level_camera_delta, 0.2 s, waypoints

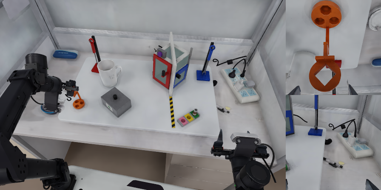R 316 608 300, 17 9 98, 98 -10 -16, 88. L -322 570 501, 15 81 57, -97 0 25, 53. Camera 710, -2 78 62, 100 2 0

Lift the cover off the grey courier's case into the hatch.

R500500500 L505488491502514507501
